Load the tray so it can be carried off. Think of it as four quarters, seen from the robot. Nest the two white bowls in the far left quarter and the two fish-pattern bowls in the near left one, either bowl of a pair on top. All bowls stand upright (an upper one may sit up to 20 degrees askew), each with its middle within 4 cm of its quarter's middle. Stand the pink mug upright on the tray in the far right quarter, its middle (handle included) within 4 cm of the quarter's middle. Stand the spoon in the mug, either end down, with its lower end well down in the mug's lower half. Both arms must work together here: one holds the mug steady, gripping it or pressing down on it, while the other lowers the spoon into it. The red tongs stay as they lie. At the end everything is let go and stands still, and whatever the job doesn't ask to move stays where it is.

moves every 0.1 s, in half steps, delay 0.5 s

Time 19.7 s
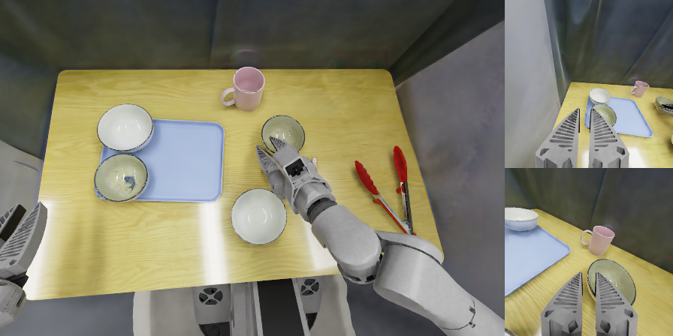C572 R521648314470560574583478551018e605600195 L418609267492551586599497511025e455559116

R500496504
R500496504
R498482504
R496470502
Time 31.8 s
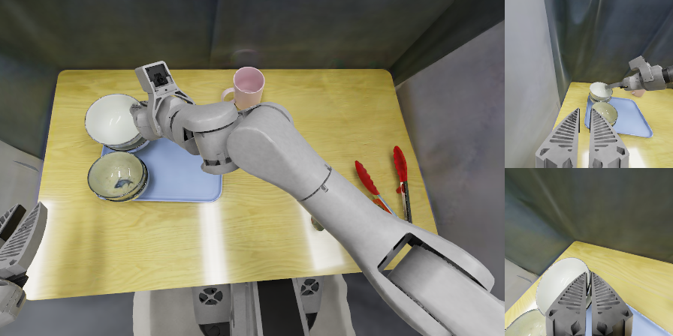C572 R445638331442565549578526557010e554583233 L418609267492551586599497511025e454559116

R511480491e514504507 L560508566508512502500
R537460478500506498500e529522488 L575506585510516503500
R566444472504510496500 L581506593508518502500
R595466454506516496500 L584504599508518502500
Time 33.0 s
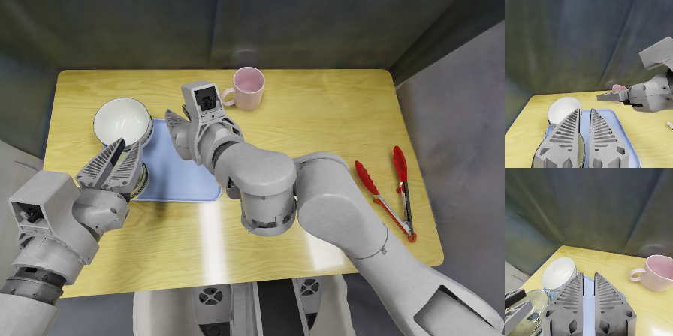C572 R477625322456559567589518543026e570597213 L456616303516544588599496484025e437580146

R622536433496516494500 L576494607492514504500
R624534435494518492500 L578492607490512503500
R628530439495518490500e526476397 L578492605488512505500
R628530441495520488500e510470398 L567498594490508503500
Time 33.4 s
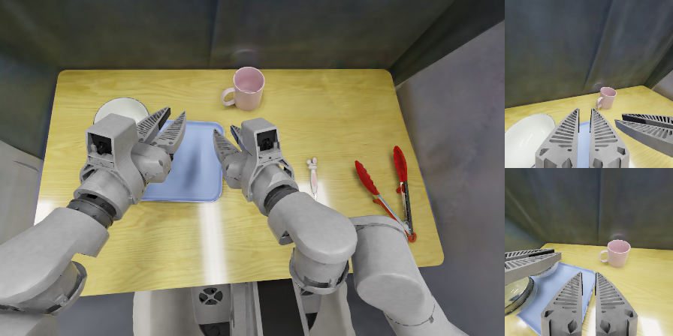C572 R503629312467560573594514530032e579602191 L475619322527548584596496471028e432587173

R622536433491520487500 L553506583492504504500
R606540442489518489500 L533512554494502502500e510474571
R593542453491518487500e492472439 L514510533e498480536
R556540469494512492500e483478455 L497504518
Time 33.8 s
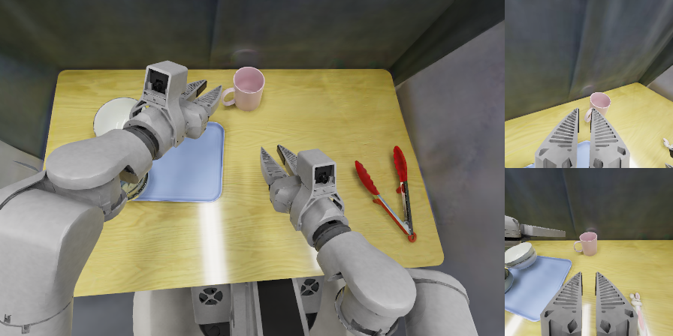C572 R529633302481561577598509518032e586600172 L493623341534556575592495461029e433588202

R519540479494506500500 L500500506
R509528488 L500498504
R506516492
R504510494 L500496502
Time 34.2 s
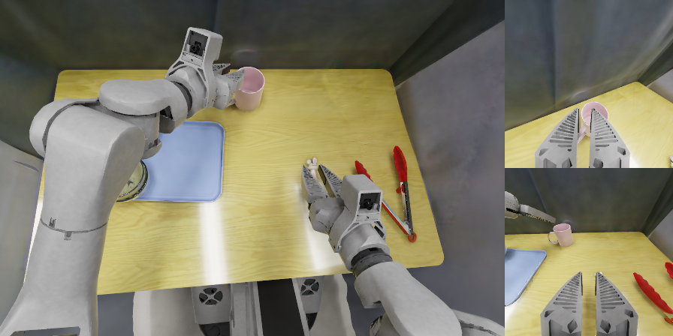C572 R553639292497566575600501503032e588595157 L500626353535560572591494460029e436585219

R506508496
R506508496
R504508496
R500508494
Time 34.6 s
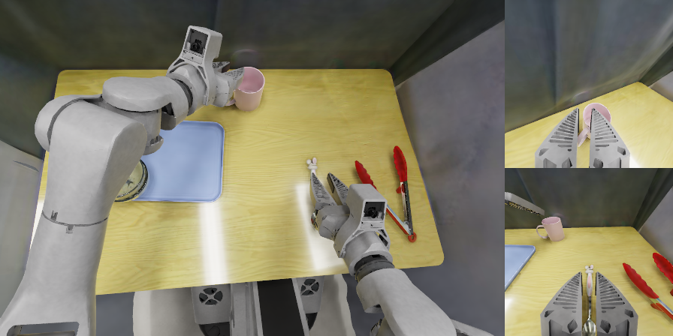C572 R554643290498567574600501501032e587593153 L500626353535560572591494460029e436584220

R500506496
hold
hold
hold
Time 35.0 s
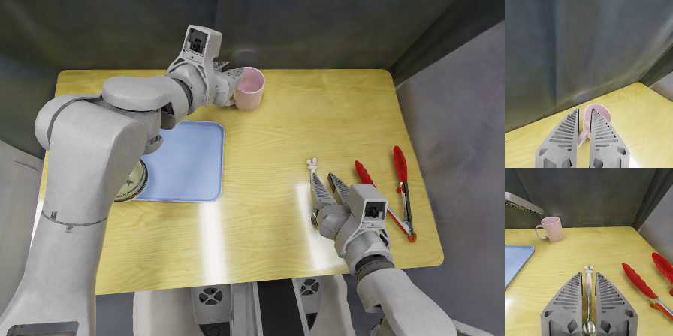C572 R554643290499567574600501501032e587593153 L500626353535560572591494460029e436584220

R500510502 L502508504
R500518506 L504518508
R499532516 L505536516
R500544526e487506511 L507548522
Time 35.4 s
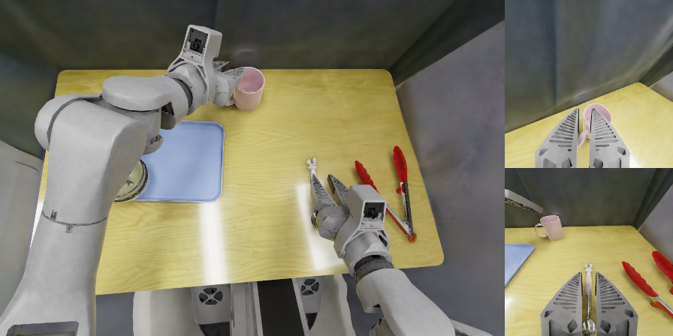C572 R554644290499567574600501501032e587593153 L500626353535560572591494460029e436584220

R502540528e483508513 L509546523
R499532524 L509538521
R501518522502502500495 L507526514
R501508518502502500495 L504516508
R499500512502502500471 L502506504500500500471
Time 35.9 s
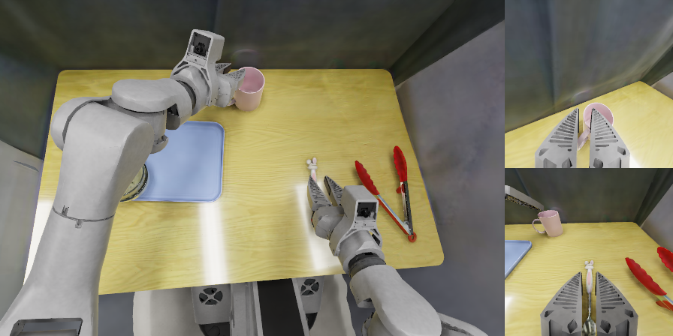C572 R554651292499568573600500502032e587593154 L501632356535560572591495460029e437584221

R500496508502500500474 L502502502500500500471
R500496506502500500486 L502502500500500500491
R500496506502500500486 L502504500500500500491
R500496506500500500486 L502504500500500502491
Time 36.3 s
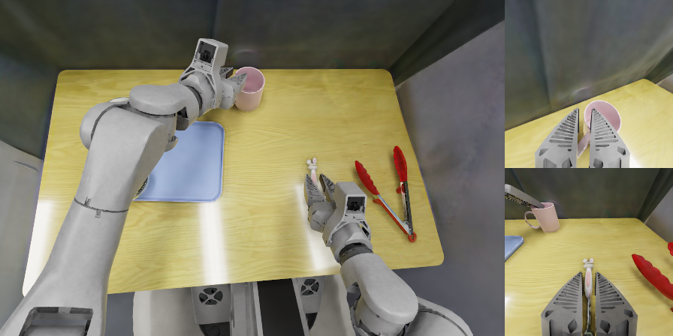C572 R554657294499568573600500501027e585594156 L503638359535560572591494460029e438584223

R500496504
R500496504
R500496504 L498488496
L496474496
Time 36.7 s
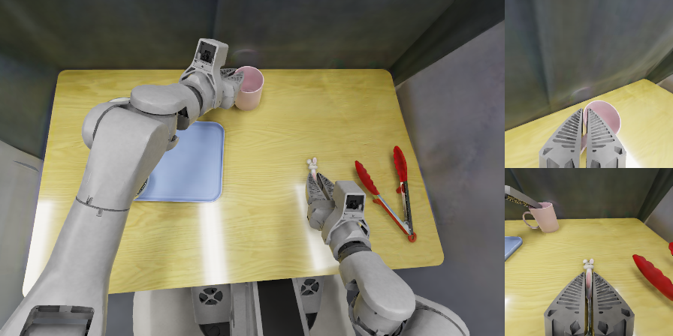C572 R554657295500568573600500500015e585594156 L503638359535560572591494460010e439584223

L479456475502502496491
L463446456506504494491
L439472422504504496491
L426494397500506498491
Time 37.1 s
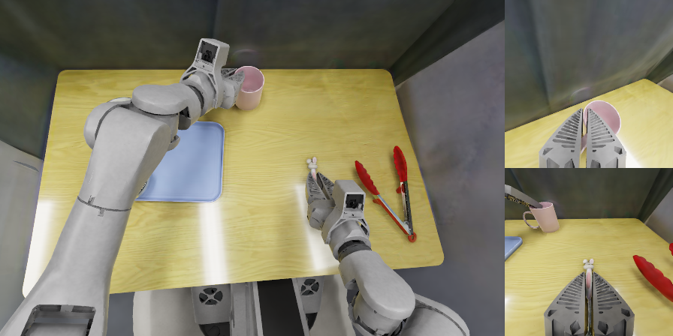C572 R554657295499568573600500501015e585594157 L503637359535560572591495460010e437584222

L418510389498508502491
L420512391496508504491
L432518404494510506491
L443520414494512506491
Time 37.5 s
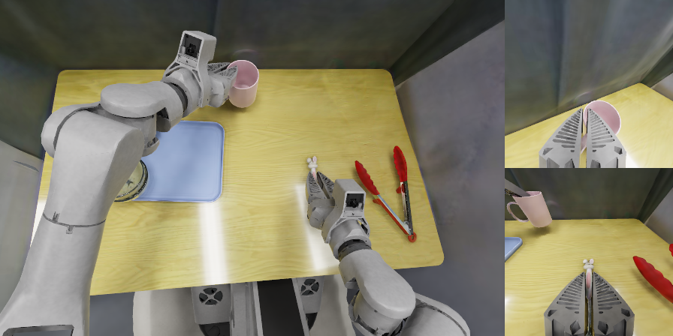C572 R554656295499568573600500501015e585594157 L495627352538556574591493458010e431583213

L463520444496508504491
L482524467498506504491
L495512486
L494504498
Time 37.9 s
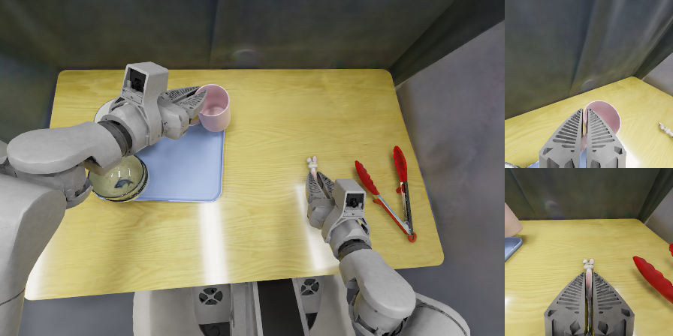C572 R554656296499568573600500501015e585594157 L478627332541558571589494454010e420579195

hold
hold
R500484500 L498508500
R498468500 L498516500
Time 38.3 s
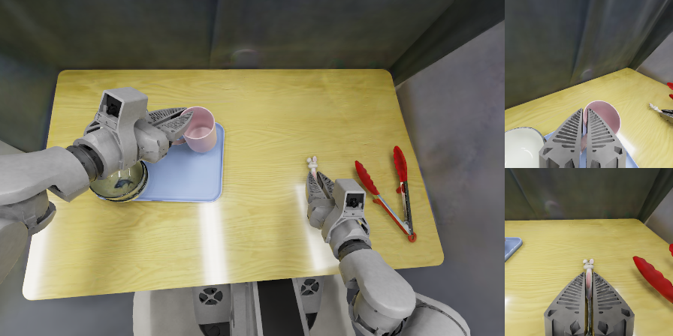C572 R554656296499568573600500501015e585594157 L473631324543560568586495450010e415574187

R486432507506498500490 L500526498
R473404512510494503490 L500530498
R442392525518486505490 L502524498
R422392533526482508490 L502514498
R407404543532478508490 L502506500
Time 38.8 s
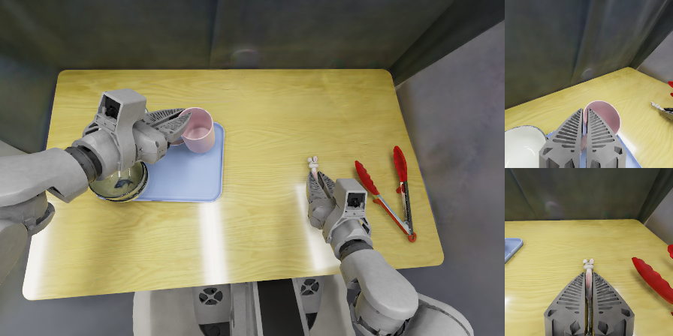C572 R554653295500568573600500500015e584595157 L473632324542560568587495450010e415574187

R399414548533474510490
R393426548533472512490e536512532
R391430548533474512490e526512538
R387436547533474516490
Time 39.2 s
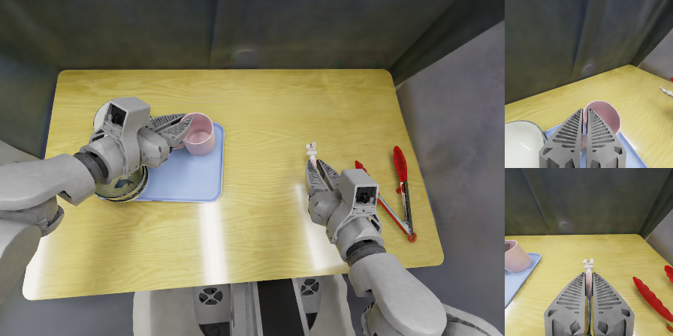C572 R544633300491559580600503509015e585596160 L473637324542560568587495450010e415574186

R387438551533472518490
R385444551531470520490
R383446551531470520490
R381452553531472524490e459514578
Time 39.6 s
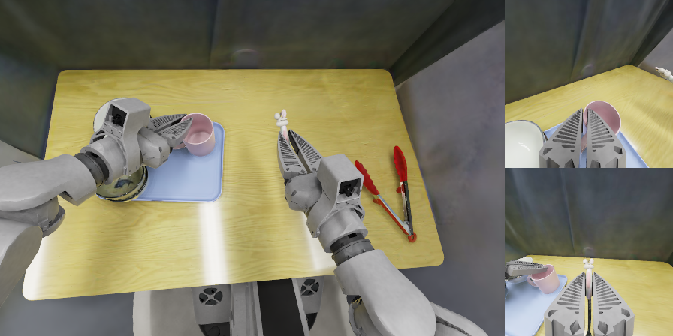C572 R518615311468534588595509531015e592599168 L473637324542560568587495450010e416574186

R378456557530472528490e437510588
R391470554526474528490
R405480550523478525490
R436498536515486517490
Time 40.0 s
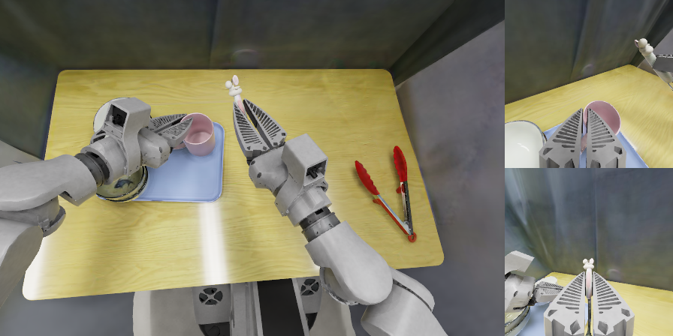C572 R497605320449512585586513550015e591601179 L473637324542560568586495450010e416575186

R461502522509492511490
R480504507504496504490
R490500497
R492498494
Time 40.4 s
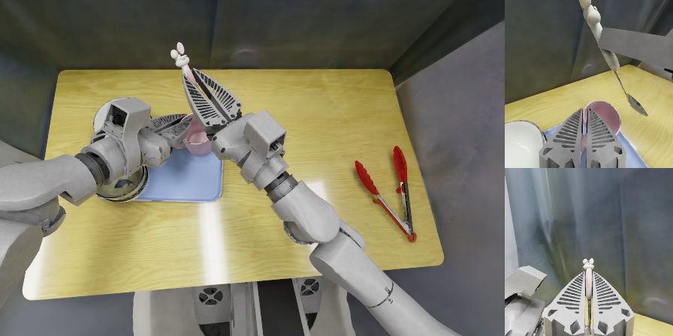C572 R475600330434486574572518567015e581602195 L473637324542560568586495450010e416575186

R494500494
R494500494
R494500494
R496500496
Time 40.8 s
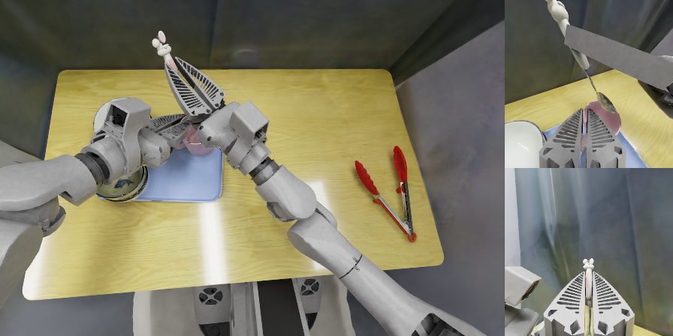C572 R470600334433481571569518570015e574601203 L473637324542560568586495450010e416575186

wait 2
R500510500500498500509
R500522500
R504542502
R504554500
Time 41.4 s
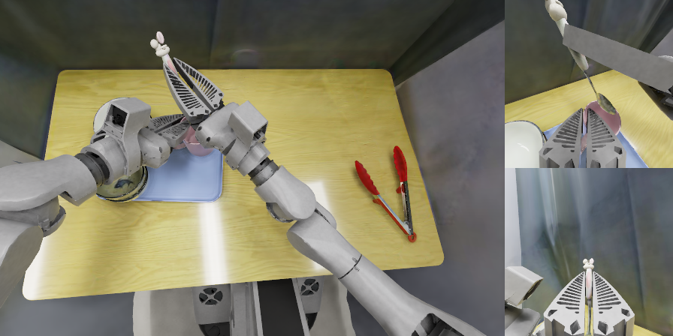C572 R470600333433481571569518570015e574601203 L473637324542560568586495450010e416575186

R509556490
R513552479
R520546467
R524544459
R527540458
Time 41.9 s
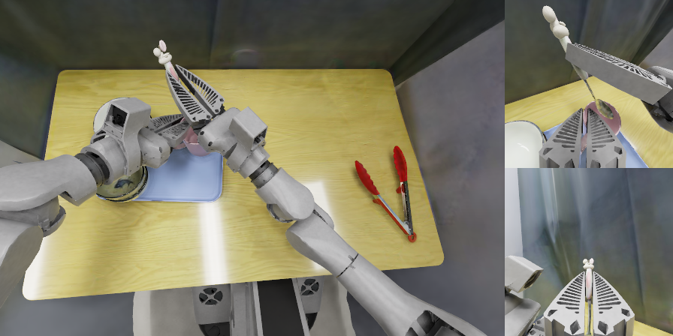C572 R470608333432480570568518571016e573601204 L473637324542560568586495450010e416575186

R524538459
R518526471
R511518481
R505510488
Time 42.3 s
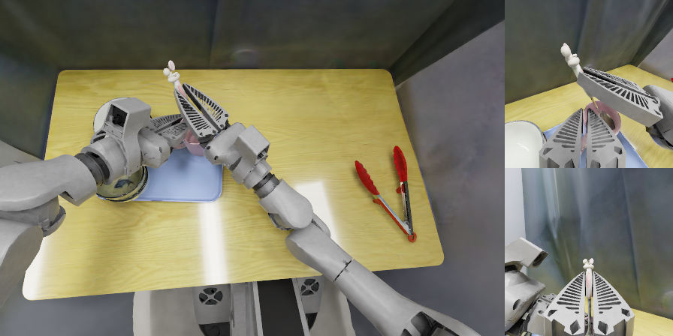C572 R473615328432479570568518571016e572601202 L473637324543560568586495450010e416575186

R502506494
R500504496
R500504496
R500506496
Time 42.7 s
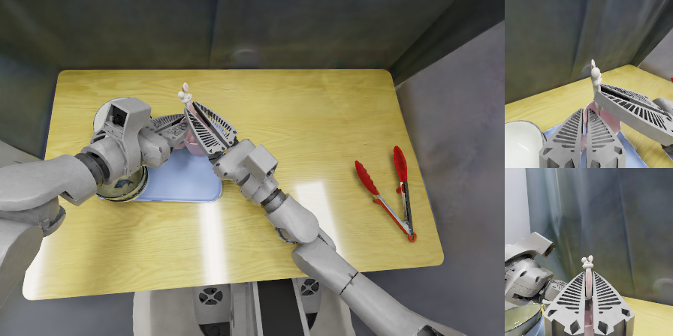C572 R477620322432480571568518571016e574601198 L473637324543560568586495450010e416575186

R500506496
R500504498
R500504498
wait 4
R500502500500500500521
R500500500500500500521
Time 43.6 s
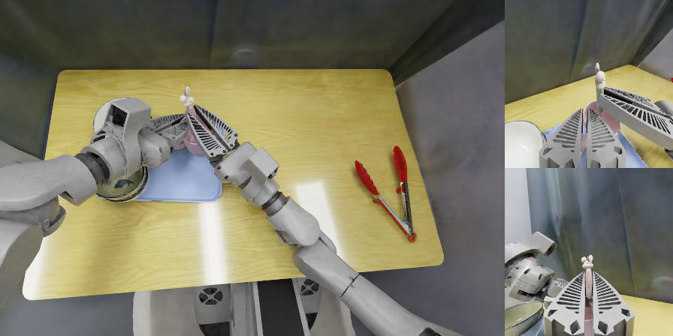C572 R477620321432480571568518571016e575602197 L473637324543560568586495450010e416575186

R500498500500500500512
hold
hold
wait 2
R506496492
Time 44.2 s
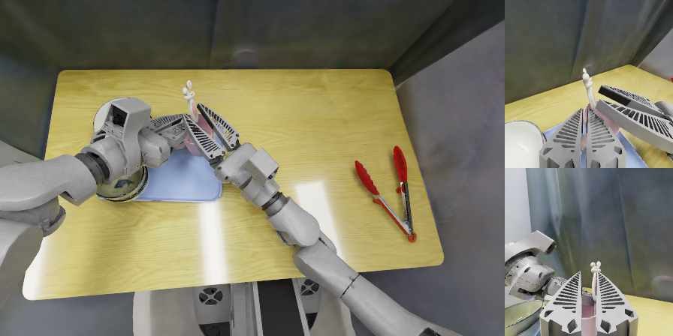C572 R477620321432480571568518571035e575602197 L473637324543560568586495450010e416575186

R515494485
R534490468 L500500500500500500515
R551486455 L500500500500500500515
R557490449 L496492496498500500513
R553492449 L492478492
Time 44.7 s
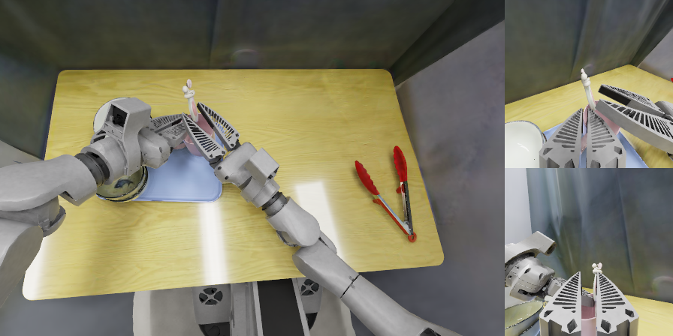C572 R477620321432480570568518571035e577602195 L473637324543560568586495450010e416575186

R540496464 L489452481
R527500480 L486436471
R516502495 L486436467
R510502503 L488440467
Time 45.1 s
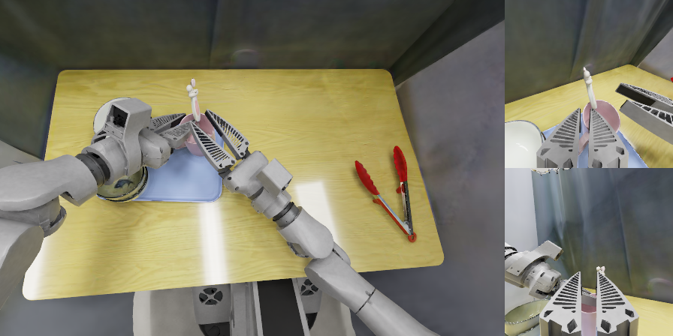C572 R485616312432480570568518571035e584602188 L473637323542560567587495450022e415574186

R508500506 L493458476
R508500506 L497476482
R508500506 L501490490
R506500504 L502496494
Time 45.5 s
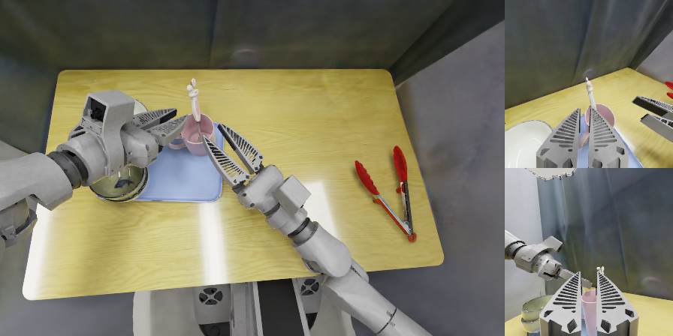C572 R490616306431480570568518572035e591602181 L469623319542560568587495450023e413571182

R504500502 L502498496
L502498498
hold
hold
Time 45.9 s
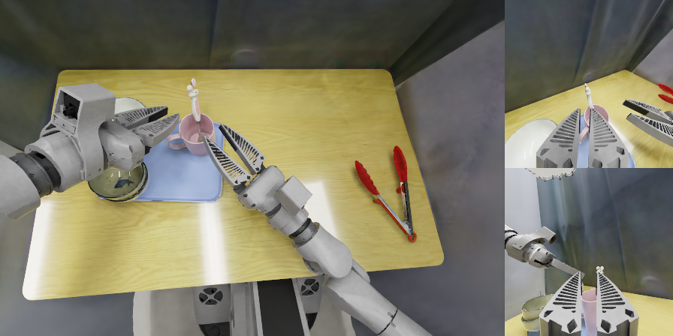C572 R490616307432480570568518571035e591602181 L467618317542560568587495450023e412569180

hold
hold
hold
hold
hold
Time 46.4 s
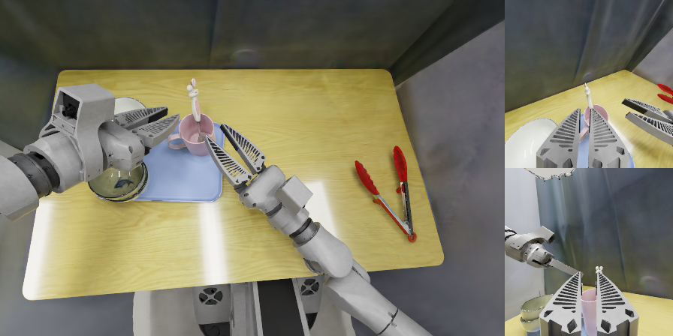C572 R490616307432480570568518571035e591602181 L468618316543561567587495450023e412569180

hold
hold
hold
hold
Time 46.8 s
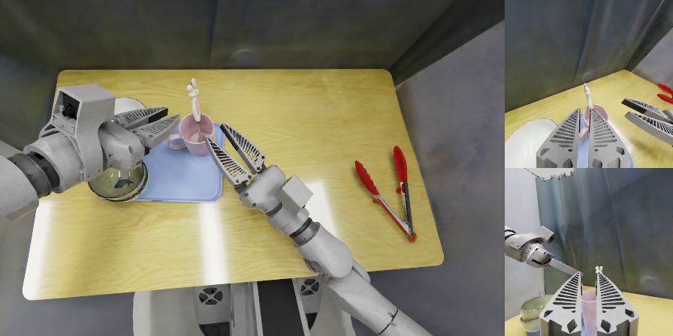C572 R490616307432481570568518571035e591602181 L468618316543561567586495450023e412569180

hold
hold
hold
hold
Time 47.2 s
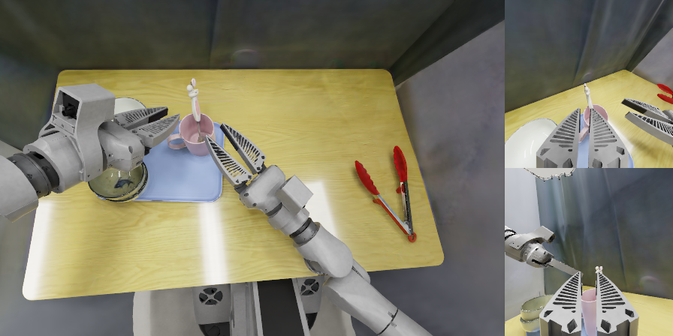C572 R491616307432480570568518571035e591602181 L468618316543561567586495450023e412569180

done
